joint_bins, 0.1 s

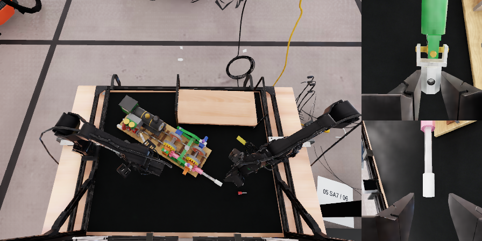R joints 27 65 22 1 3 66, -130 -182 93, -27 69 -67, 65 -39 -66, 34. L joints -18 103 70 -75 -11 -159, -49 213 90, 27 22 -94, 74 -67 6, 18. Camera -297 6 1043, 41 1 -91, 1 -100 -1

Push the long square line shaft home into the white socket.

127 129 126 133 125 128 107 128 128 128 128 128 128 8
